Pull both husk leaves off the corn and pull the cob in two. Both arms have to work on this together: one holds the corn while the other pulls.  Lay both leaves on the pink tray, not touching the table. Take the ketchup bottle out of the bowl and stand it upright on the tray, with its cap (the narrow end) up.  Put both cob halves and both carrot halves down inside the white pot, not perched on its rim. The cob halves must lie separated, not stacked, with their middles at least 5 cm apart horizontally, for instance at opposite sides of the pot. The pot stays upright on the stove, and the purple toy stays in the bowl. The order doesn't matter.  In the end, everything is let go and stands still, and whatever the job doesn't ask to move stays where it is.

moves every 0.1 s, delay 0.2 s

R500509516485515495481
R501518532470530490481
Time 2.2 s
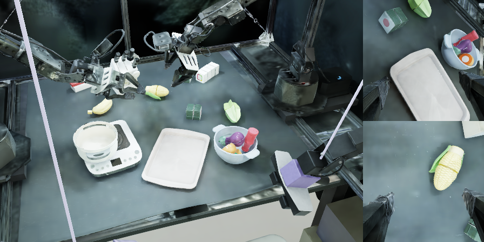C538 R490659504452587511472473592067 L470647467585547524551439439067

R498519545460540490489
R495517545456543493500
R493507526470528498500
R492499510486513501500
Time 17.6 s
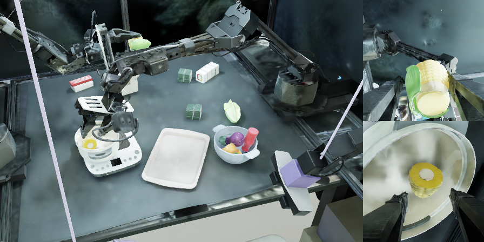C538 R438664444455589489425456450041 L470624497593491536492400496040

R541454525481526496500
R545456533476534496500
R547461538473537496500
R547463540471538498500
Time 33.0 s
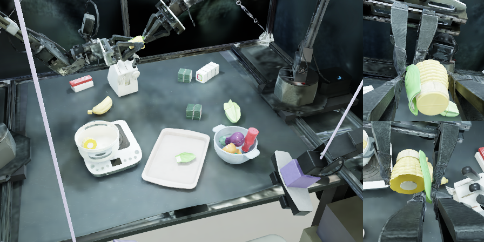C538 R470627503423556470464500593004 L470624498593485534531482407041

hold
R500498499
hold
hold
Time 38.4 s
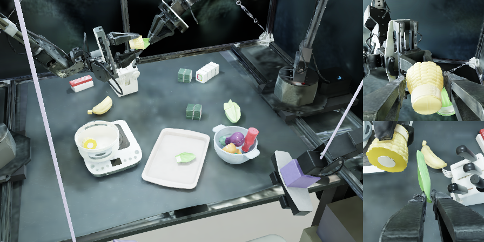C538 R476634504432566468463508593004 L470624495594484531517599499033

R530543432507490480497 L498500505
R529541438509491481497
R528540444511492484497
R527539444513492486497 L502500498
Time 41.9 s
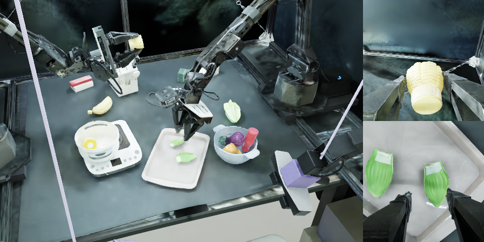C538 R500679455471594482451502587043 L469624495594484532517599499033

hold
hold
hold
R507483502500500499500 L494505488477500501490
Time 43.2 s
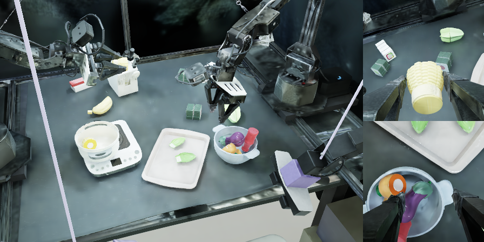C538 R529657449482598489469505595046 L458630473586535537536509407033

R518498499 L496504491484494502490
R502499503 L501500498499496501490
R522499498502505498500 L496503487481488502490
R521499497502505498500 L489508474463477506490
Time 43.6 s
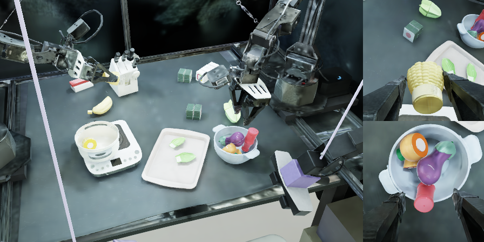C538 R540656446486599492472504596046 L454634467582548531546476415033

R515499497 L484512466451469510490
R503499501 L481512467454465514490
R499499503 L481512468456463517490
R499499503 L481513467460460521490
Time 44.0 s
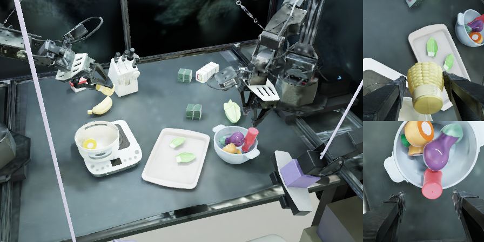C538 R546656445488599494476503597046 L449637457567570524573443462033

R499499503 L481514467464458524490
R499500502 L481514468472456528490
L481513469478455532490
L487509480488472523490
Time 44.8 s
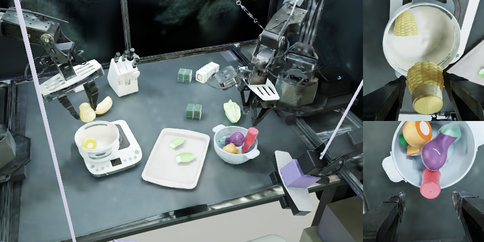C538 R546656445487599495476502597046 L440643439515599507581484557033

L500502502
L500501502
L500501502
hold
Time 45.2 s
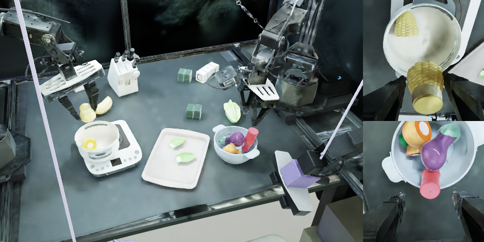C538 R546656445487599495476502597046 L440643439514599507581485557033

hold
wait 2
R502504500506493494500 L499509502491487493490
R504508500512486488500 L498518503482474486490
R504510499516482485500 L497524506477464481490
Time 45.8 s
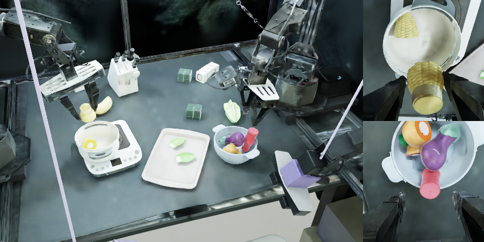C538 R546656446489599497474501597046 L440644439515599506578485560033

R503510497516482485500 L496526506476461481490
R504511497516482484500 L499531504477462482490
R505511497516481484500 L502535503478462483490
R505513498514483486500 L509536500485474489490
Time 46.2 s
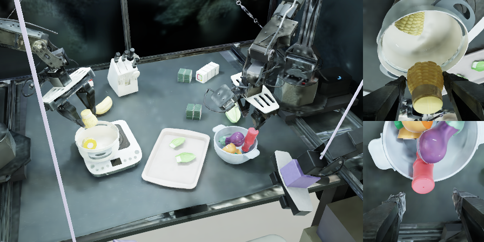C538 R548661448506598517452488587046 L439653441538592491541492591033

R505515499513485487500 L515535497492486495490
R505515500508490492500 L516532495497495499490
R504514501504494496500 L515529493
R504513501501497499500 L512523493
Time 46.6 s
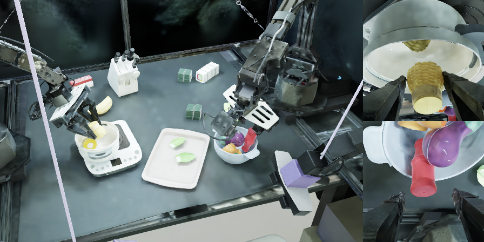C538 R549665449517593533437484576046 L443663442549586490518500598033

R505515503 L510519494
R505511502 L506511496
R504506501 L503504497
R504503501
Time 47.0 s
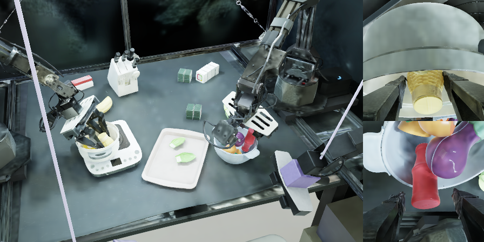C538 R549670450517592535435484574046 L448671440549587490518501598033

R503501500
R504501500
R503501499
R503501499
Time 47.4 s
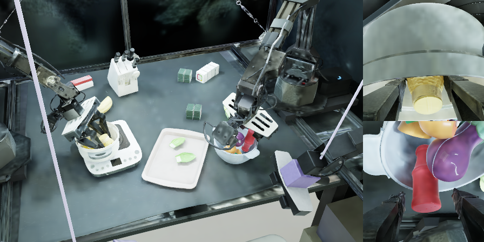C538 R550670450517592535435484574046 L448671440549587490518501598033

R502501500
hold
hold
hold
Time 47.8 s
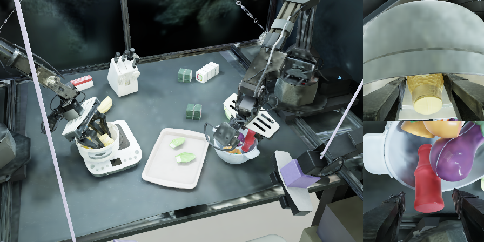C538 R550670450517592535434484574046 L449671439549586490518501598033

R500500501500499500460 L499501500500499500514
R500499500500500500460 L499501500500499500508
R500500500500500500468 L499501500500500500505
R500500500500500500473 L498501500
R500500500500500500473 L498501500
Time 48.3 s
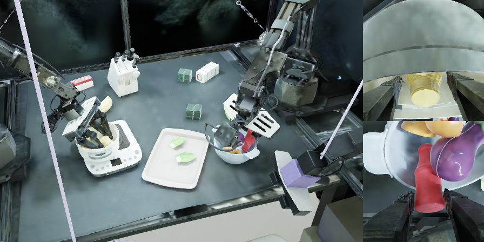C538 R550670450517592536434484573028 L449671439550586490518501598041

R500500500500500500473 L498501500
hold
R502487498 L494490502
R505473498 L487481502
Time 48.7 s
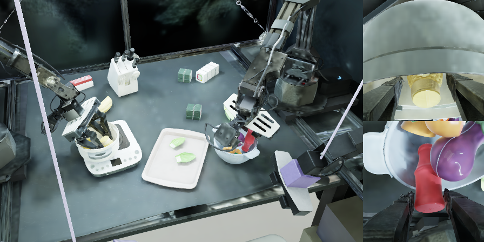C538 R550670450517592536434484573028 L449671439550586490517501598040

R506463496 L486468504
R505457493497500501490 L486462505
R504455493496501503490 L493455505504504495500
R503455493496501504490 L500449504508508490500
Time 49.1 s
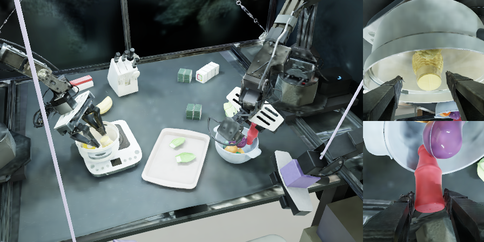C538 R553662451518591538433483572028 L443663439548587489519502598040

R488461490490504517490 L514458501520519480500
R474468487483506528490 L527469498531529472500
R463475486478506535490 L535479493540534470500
R459481487477506536490 L536486491543532471500
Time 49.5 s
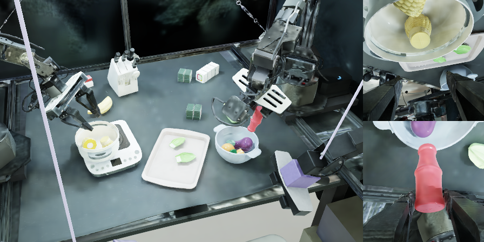C538 R550650448504596529439480577028 L446649440563577495538475589040

R455483487476505535490 L538488491546532473500
R469488491484503523490 L525492494531520483500
R485493496492500511490 L512494496515507492500
R477491495488502515490 L517494494525509490500
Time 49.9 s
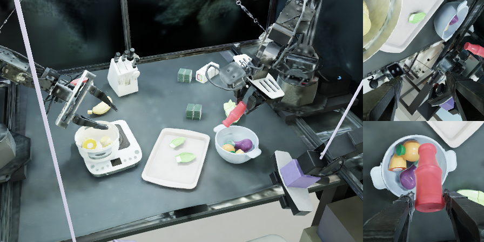C538 R536645443468595505453479586028 L457646438583556501548427548040

R460485489479503524490 L528492492543513485500
R447480486472504530490 L537491491557515481500
R439478486470502529490 L537490493560511482500
R435476485469500526490 L535489494559508484500
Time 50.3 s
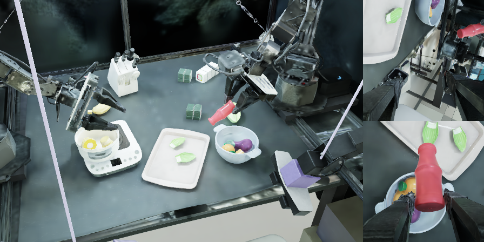C538 R525642439447584488460487591028 L465645435591542508542409502040

R456482491480499517490 L536484492560503485500
R479490497491499508490 L536483491560500485500
R495496499498499503490 L535482490560495486500
R497498500 L534483491560491486500
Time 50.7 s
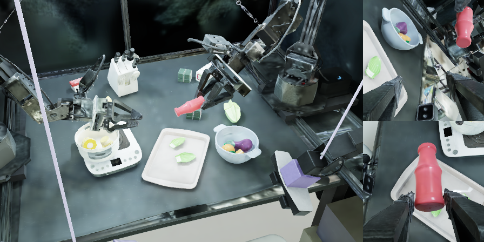C538 R509636435430564469462503592028 L476643433596516523527431433040

R497498501 L532482490557485486500
R497497500 L530483490555480484500
R498498500 L519486493534486488500
R498498500 L508489496513494492500
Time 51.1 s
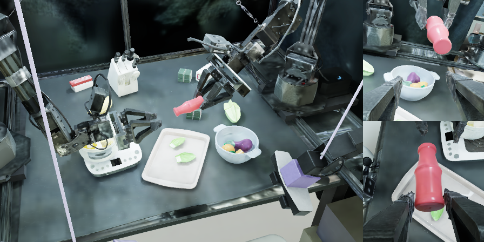C538 R508636435430563468461502592028 L488641429591481536535492407040

R499498501 L503490499502498496500
R499499501 L501491499501499497500
L501492499
L501491498
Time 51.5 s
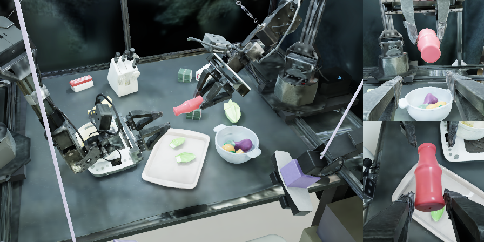C538 R508636435429563468461503592028 L489640429588473538540501408040

L501494499
L501495499
L500496499
L500497499
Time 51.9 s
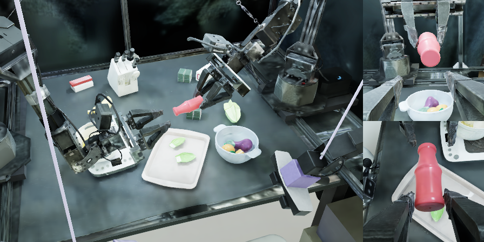C538 R508636435429563468461503592028 L490639429588471539541501409040

L500498499
hold
hold
L500498500
L500497500
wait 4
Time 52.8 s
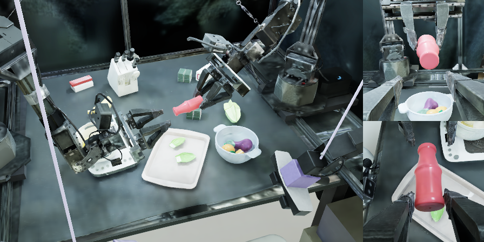C538 R508636435429563468461503592028 L490638428588471538540500408040

hold
L511496503500500499506
L523494506500501498506
L528493510
L527496516
L525499514
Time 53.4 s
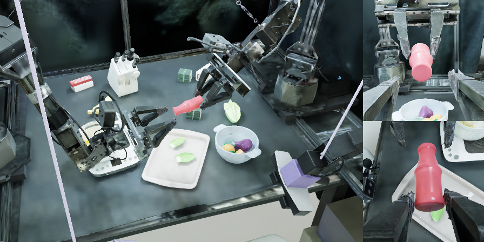C538 R508636435429563468461503592028 L495635428587468537538499408046

L524499512
L516503510
L509505507
L504506505
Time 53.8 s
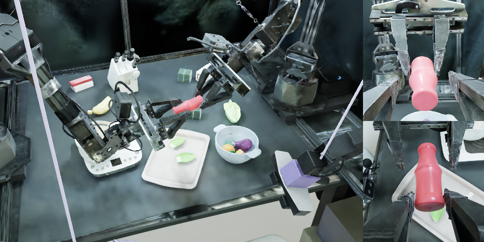C538 R508636435429563468461503592028 L502632432587468537539499408046

L503507504
L502507504
L502507504
L502505505
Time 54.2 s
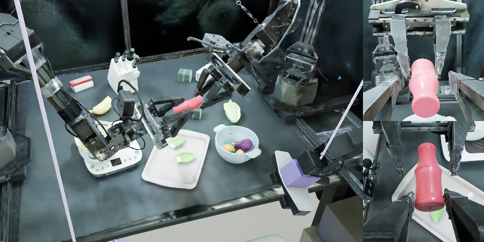C538 R508636435429563468461503592028 L503632432587468537539499408046

L501503503
L500502501
L500500500
hold
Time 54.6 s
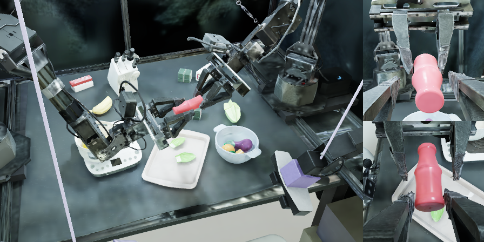C538 R508636435429563468461503592028 L503634433587469537539500408046

hold
L500501500501500500460
L500501500500500501460
L500499500500500500469
L500500501500499500472
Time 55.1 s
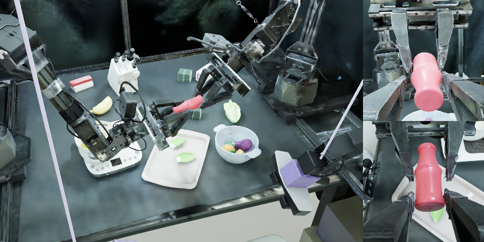C538 R508636435429563468461503592028 L503634433588469537539500408028

L500499500500500500472
L499499500500500500472
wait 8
R499500500500500500539
R500499500500500500539
R500499499500499500532
R500500500500499500512
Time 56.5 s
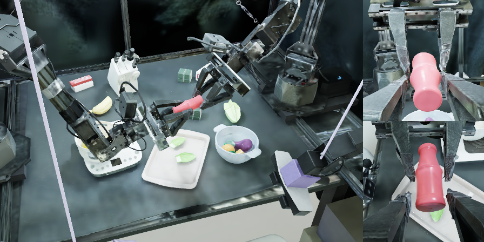C538 R508636435429563468461503592054 L503634433588470538539500408028

hold
hold
hold
hold
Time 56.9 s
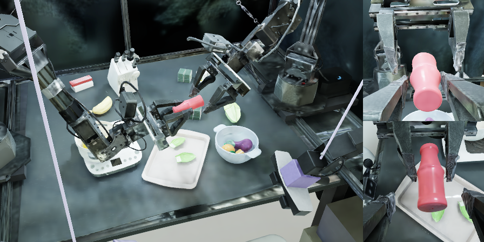C538 R508636435429563468461503592065 L503634433588470538539500408028

R516494508502499498500 L490509495496505509490
R533489514505497496500 L479518490492511519490
R542511519511491489500 L481525490487516529490
R546540518517485483500 L488529490484519535490
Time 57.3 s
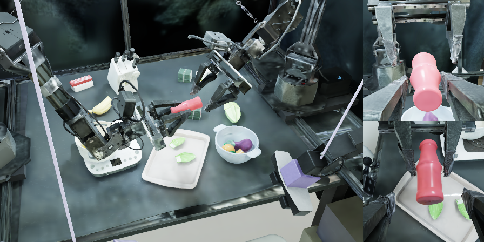C538 R512633438431565469460501592065 L500636433592480534535500406028

R545558520518482478500 L492532495485518538490
R544561522517482475500 L493534501487516540490
R544561522513483473500 L492535500490514541490
R545563522512484470500 L493531499492513541490
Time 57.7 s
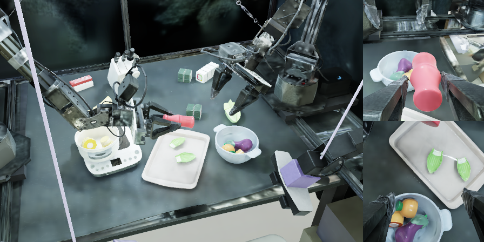C538 R528648445454584472438492578065 L496646430595528511514492401028

R530543514507491479500 L497523493494512535490
R516522506503498489500 L499515498497507527490
R507510502501500495500 L498518501501507531490
R504507501 L496527503506508539490
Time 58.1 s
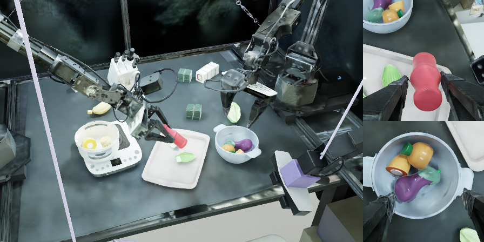C538 R538662451478595476427501569065 L494654428575566494504485401028

R504507502 L495530504506508545490
R503507502 L495529503509507546490
R502505501 L494528501511506546490
R501503500 L497517501508503529490
